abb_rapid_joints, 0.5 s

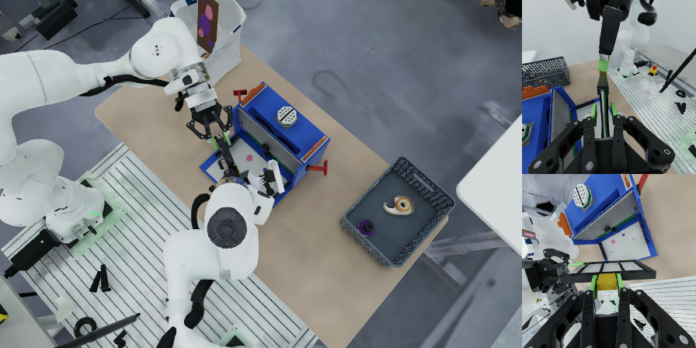R joints 45 -24 -1 -134 1 142 67, 406 -33 301, 41 36 -84, -30 -81 -50, 35. L joints -59 0 46 -116 -61 96 116, 447 70 269, -32 -82 -47, -93 36 -1, 29. Camera 255 -259 1183, 21 20 -96, 68 -73 0
T_ROB_R: MoveAbsJ [44.6,-24.0,-1.4,-133.7,0.6,141.8,67.3], vmax, fine, tool0;
T_ROB_R: g_MoveTo 35.0;
T_ROB_L: MoveAbsJ [-59.0,-0.2,46.5,-115.7,-61.2,95.5,116.0], vmax, fine, tool0;
T_ROB_L: g_MoveTo 28.9;

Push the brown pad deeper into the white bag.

T_ROB_R: MoveAbsJ [44.5,-24.0,-1.3,-133.7,0.6,141.8,67.3], vmax, fine, tool0;
T_ROB_R: g_MoveTo 0.0;
T_ROB_L: MoveAbsJ [-56.4,0.1,48.7,-112.5,-59.5,90.1,115.6], vmax, fine, tool0;
T_ROB_L: g_MoveTo 29.2;
